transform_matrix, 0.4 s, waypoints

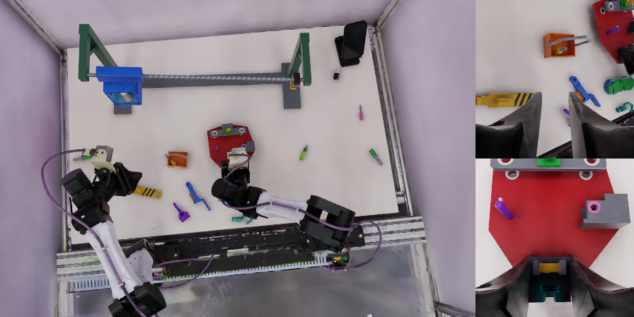R 276 4 58, 85 6 -52, 3 -100 -6, 38. L 250 300 197, 66 -45 -60, -19 -88 44, 27. Camera 40 21 1391, 19 -3 -98, -10 -99 1
right matrix: 0.519 0.032 0.854 0.276 -0.037 -0.998 0.060 0.004 0.854 -0.062 -0.516 0.058; gripper: 0.038
left matrix: 0.723 -0.193 0.664 0.250 0.174 -0.878 -0.445 0.300 0.669 0.437 -0.601 0.197; gripper: 0.027

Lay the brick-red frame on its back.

right matrix: 0.502 0.006 0.865 0.271 0.002 -1.000 0.006 -0.012 0.865 -0.001 -0.502 0.049; gripper: 0.000
left matrix: 0.763 -0.192 0.617 0.240 0.183 -0.852 -0.491 0.292 0.620 0.488 -0.615 0.183; gripper: 0.028
